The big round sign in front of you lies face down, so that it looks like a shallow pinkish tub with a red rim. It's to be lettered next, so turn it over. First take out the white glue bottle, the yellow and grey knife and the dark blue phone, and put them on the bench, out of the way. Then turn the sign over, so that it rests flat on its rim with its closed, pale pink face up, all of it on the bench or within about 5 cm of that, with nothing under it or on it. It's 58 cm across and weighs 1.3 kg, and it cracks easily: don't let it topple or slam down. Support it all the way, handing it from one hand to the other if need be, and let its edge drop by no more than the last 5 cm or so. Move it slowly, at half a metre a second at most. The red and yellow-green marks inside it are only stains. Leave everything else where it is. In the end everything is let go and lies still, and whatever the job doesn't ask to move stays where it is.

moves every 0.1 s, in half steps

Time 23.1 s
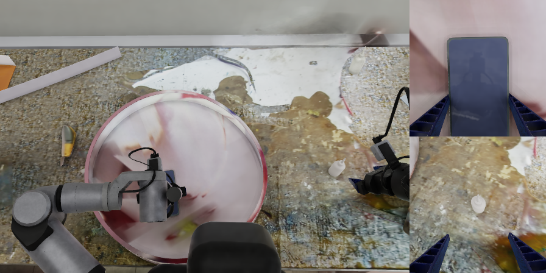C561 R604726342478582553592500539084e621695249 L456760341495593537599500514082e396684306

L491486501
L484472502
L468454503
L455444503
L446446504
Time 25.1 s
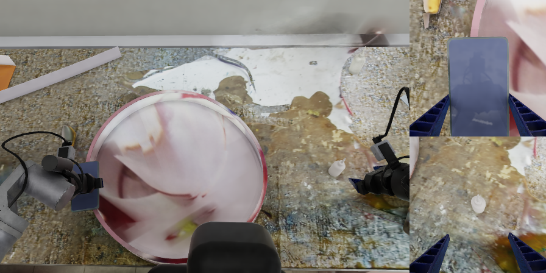C561 R604726342478582553592500539084e621695249 L397738341495593537599500513082e378667257

L427504501e508480477
L425506502
L428510500
L428512500
L427516501
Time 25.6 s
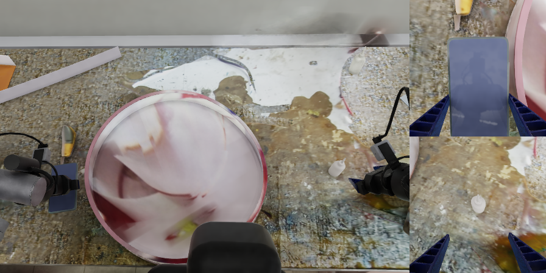C561 R604726342478582553592500539084e621695249 L379740341495593537599500513082e379665254

L428518502
L430520501
L434524500
L436532499
L437536501
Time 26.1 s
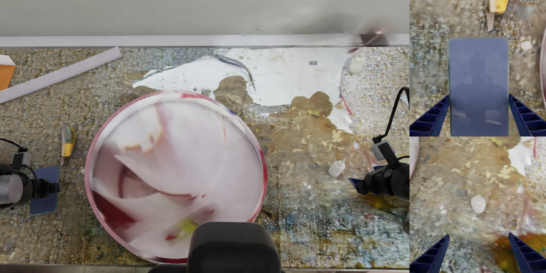C561 R604726342478582553592500539084e621695249 L362747341495593537599500513082e378667255

L461522501
L471522501
L472530503
L469534498
L480518500
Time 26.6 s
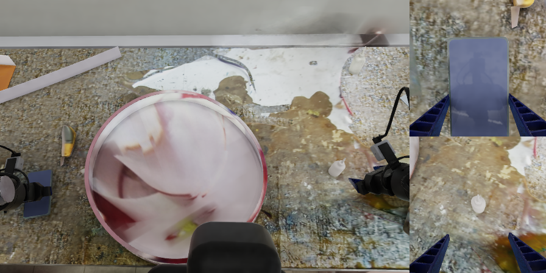C561 R604726342478582553592500539084e621695249 L354753341495593537599500514082e378669258

L490518500
L494520502
L494522499
L494516502
L496514501
